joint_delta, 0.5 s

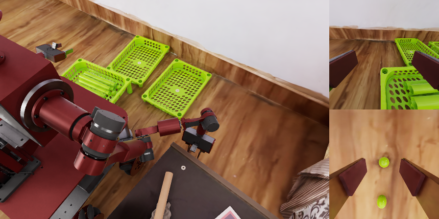R joints 126 -90 -39 -71 -42 105 128, 360 -568 78, -30 -3 -95, -3 100 -2, 54. L joints -65 -92 104 -131 25 37 -17, 475 429 271, 94 1 -33, 2 -100 1, 92. Camera -158 -702 1229, 48 30 -82, 53 -85 0

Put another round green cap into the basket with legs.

R480498542560516414587501
